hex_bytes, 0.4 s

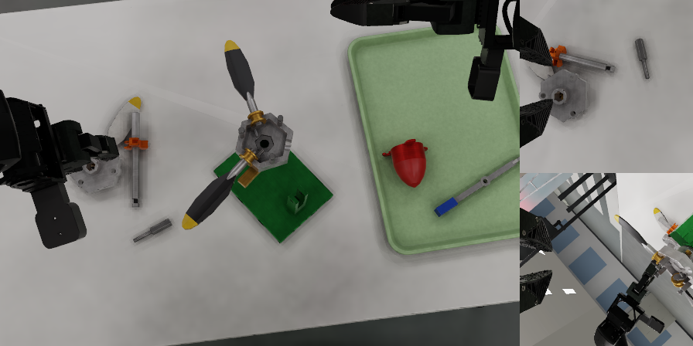R 99 777 452, -99 11 4, -10 -68 -73, 24. L -252 993 316, 12 97 21, -94 18 -28, 41. Camera 1082, 0 96 29, 100 0 0

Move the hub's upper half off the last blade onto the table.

800800800800800800BB37F48978338098148038CF
